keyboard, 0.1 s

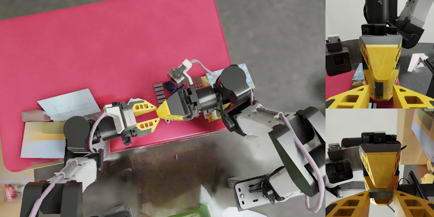R -2 784 147, -95 1 -30, 1 100 -1, 24. L -23 784 141, 96 0 28, 28 -1 -96, 22. Camera 959, 0 98 19, 100 0 0

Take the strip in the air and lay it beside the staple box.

R> x6
